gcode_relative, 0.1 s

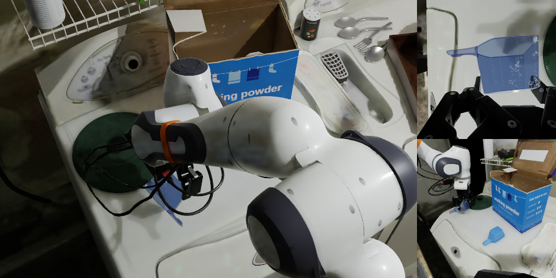R 445 67 81, -10 16 -98, 99 12 -8, 75. Camera -171 280 1193, 52 -24 -82, -43 -90 0

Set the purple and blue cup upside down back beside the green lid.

G91 G1 X2.7 Y-7.0 Z1.6 A-5.5 B-0.7 C-0.5 S35.2
